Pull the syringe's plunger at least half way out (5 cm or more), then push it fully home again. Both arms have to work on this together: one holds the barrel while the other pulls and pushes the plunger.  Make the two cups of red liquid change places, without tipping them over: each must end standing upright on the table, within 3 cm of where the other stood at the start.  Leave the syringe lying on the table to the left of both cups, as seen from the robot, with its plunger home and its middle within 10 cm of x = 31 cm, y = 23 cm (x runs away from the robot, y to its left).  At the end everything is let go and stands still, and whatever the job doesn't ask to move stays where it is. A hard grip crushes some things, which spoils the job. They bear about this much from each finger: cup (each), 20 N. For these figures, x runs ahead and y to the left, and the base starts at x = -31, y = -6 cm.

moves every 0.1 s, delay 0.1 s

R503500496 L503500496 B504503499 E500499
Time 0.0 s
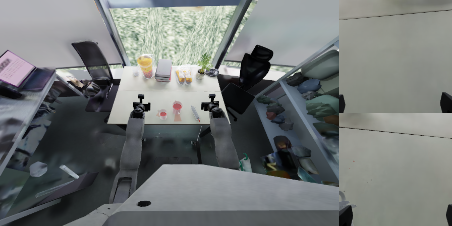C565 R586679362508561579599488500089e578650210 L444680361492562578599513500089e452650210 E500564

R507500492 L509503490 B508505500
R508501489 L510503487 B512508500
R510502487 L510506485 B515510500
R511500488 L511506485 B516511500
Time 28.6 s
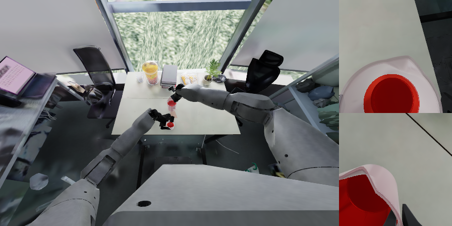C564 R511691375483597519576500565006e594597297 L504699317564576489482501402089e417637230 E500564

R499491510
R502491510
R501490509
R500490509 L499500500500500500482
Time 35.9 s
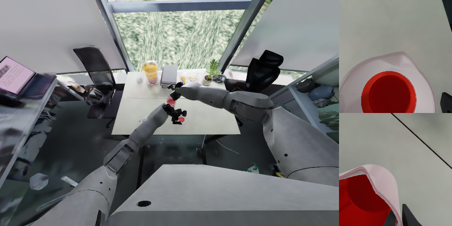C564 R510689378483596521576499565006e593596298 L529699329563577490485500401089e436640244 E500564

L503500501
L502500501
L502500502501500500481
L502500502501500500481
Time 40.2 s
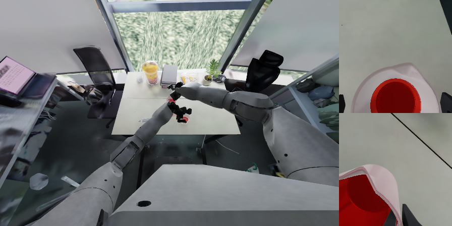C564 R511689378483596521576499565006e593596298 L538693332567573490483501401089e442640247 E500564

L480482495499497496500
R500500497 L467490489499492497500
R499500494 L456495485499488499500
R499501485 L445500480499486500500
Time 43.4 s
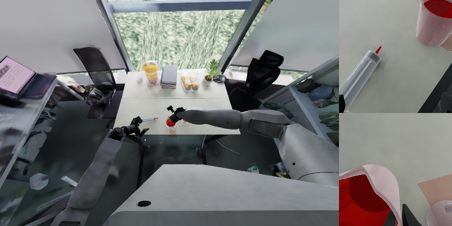C564 R509695329483596521577499564006e614605282 L453678310558564550564502423089e407629176 E500564

R498506496
R499506496
R499506495e499506495
R499505495e499506495
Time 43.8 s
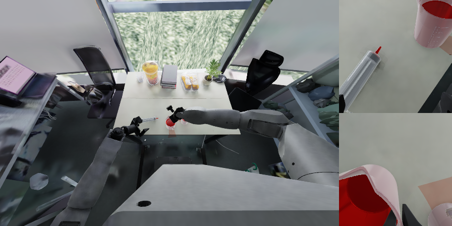C564 R509696330483596521577499564006e613606282 L453678310558564550564502423089e407629176 E500564

R499505494
R500504494
R500504494
R499504495
R499502496
R499502497
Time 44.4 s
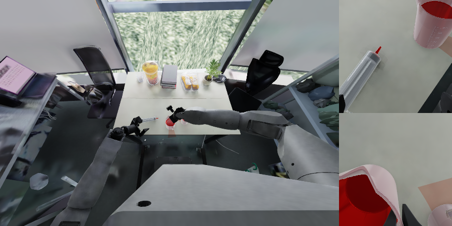C564 R509696330483596522577499564006e613607281 L453678310558564550564501423089e407629176 E500564

R500502498
R500502498
R500501498
R500501498
R500501498
R500501498
hold
R500501498500500500521
R500501499500500500521
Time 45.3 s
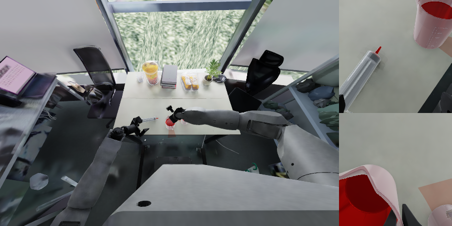C564 R508696329483596522576499565010e613607281 L453678310558564550564501424089e407629176 E500564

R501499501500500500512
R501496505
R502491505
R502488504
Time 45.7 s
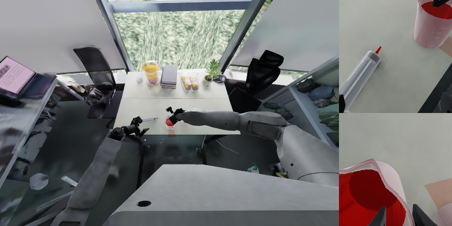C564 R508697327482596520576500565025e613607280 L453678310558564550564501424089e407629176 E500564

R501476502
R502467503
R506461500
R509461496
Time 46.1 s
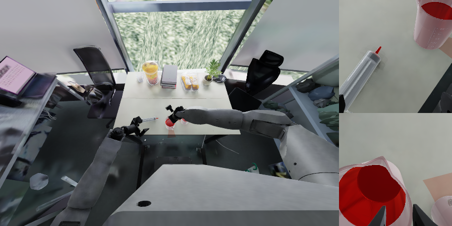C564 R507687327482596520576501565025e616605281 L453678310558564550564501424089e407629176 E500564

R517468487
R522474482e527477498
R522483482e524477499
R519486490
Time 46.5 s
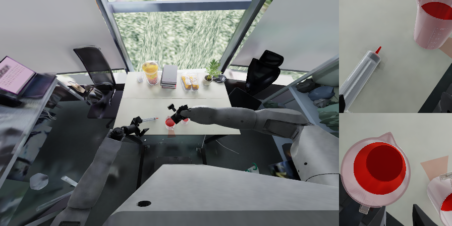C564 R513675318482597518575502566025e624599280 L453678310558564550564501424089e407629176 E500564

R512489499
R508496498
R504498500
R503499501e501495502
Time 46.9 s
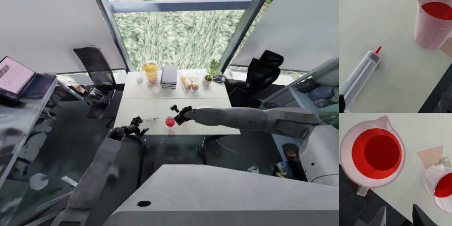C564 R516673317482596520576500566025e628595280 L453678310558564550564501424089e407629176 E500564

R502499502
R502498503
R501498503
R501499502
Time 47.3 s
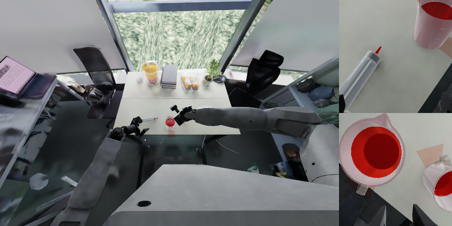C564 R517673317482596520576500565025e628594280 L453678310558564550564501424089e407629176 E500564

hold
R502499501
hold
hold
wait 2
